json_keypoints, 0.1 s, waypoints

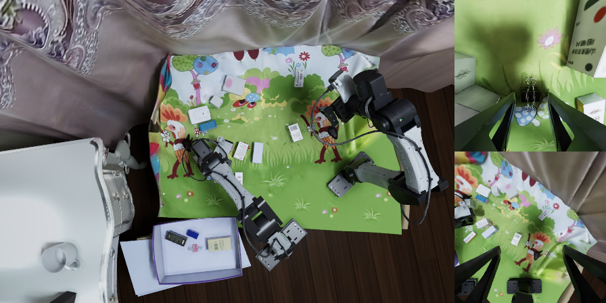R 276 -239 327, 50 -1 -86, -1 -100 0, 98. L 399 148 16, 1 -8 -100, -91 -42 2, 52. Camera 335 159 1288, 6 -6 -100, -70 -71 0
{"right": {"points": [216.0, -237.6, 430.3, 277.2, -179.6, 326.4, 275.5, -297.8, 326.6]}, "left": {"points": [397.4, 157.8, 135.8, 365.9, 133.5, 17.0, 431.1, 163.4, 15.2]}}

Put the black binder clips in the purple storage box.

{"right": {"points": [216.0, -237.6, 430.3, 277.2, -179.5, 326.5, 275.5, -297.7, 326.7]}, "left": {"points": [397.0, 158.2, 135.7, 370.6, 135.9, 16.6, 427.0, 162.1, 15.4]}}
